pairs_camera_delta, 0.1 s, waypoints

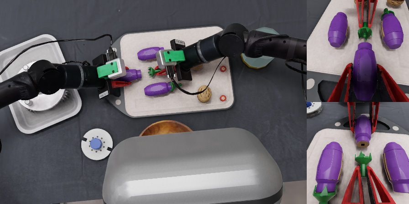R 21 -86 1044, -76 26 60, -20 -97 16, 8. L -77 -69 1039, 75 -4 66, 20 97 -16, 34. Camera 1038, 0 -17 -99

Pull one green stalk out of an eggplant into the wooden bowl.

R: position x=+4 y=+0 z=-24 rotation rx=+0.1 ry=+0.3 rz=+0.0 grip=-8 | L: position x=+0 y=+0 z=+0 rotation rx=-0.6 ry=-0.2 rz=-0.1 grip=-7
